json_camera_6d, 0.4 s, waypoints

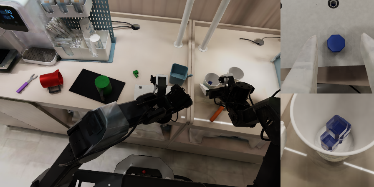R 352 -48 812, -15 -53 84, 98 -15 8, 94. L 73 7 684, 3 -28 96, 100 5 -1, 41. Camera 762, 0 -45 -89
{"right": {"position": [0.352, -0.048, 0.812], "rotation": [-0.085, -0.836, -0.541, 0.985, -0.153, 0.083], "gripper": 0.094}, "left": {"position": [0.073, 0.007, 0.684], "rotation": [0.048, -0.958, -0.283, 0.998, 0.055, -0.015], "gripper": 0.041}}

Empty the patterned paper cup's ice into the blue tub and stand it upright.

{"right": {"position": [0.351, -0.054, 0.821], "rotation": [-0.084, -0.837, -0.540, 0.985, -0.152, 0.082], "gripper": 0.084}, "left": {"position": [0.073, 0.007, 0.684], "rotation": [0.048, -0.958, -0.283, 0.998, 0.055, -0.014], "gripper": 0.040}}
